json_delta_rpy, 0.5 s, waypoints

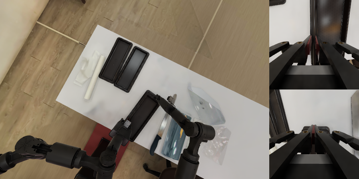R 724 -166 49, 24 34 -91, -15 -91 -38, 0. L 505 -65 52, 27 -4 -96, -17 -99 -1, 11. Camera 642 -36 885, 7 3 -100, 46 -89 1

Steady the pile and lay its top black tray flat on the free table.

{"right": {"position": {"x": 0.0, "y": 0.0, "z": 0.2}, "rotation": {"roll": -0.3, "pitch": 0.6, "yaw": -0.1}}, "left": {"position": {"x": -4.7, "y": 13.9, "z": 26.4}, "rotation": {"roll": -0.2, "pitch": 0.8, "yaw": -0.3}, "grip": 0.00}}
